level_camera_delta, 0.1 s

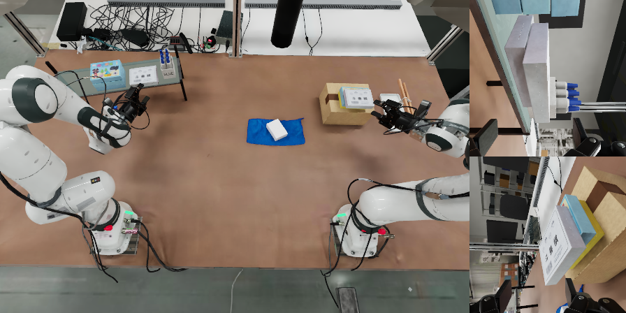R 637 921 650, -60 32 73, 29 94 -17, 67. L -398 965 761, 43 0 90, 0 -100 0, 89. Camera 1159, 2 91 40, 100 -2 0

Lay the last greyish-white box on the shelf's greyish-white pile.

R516518498513517516501 L500494496500499500501
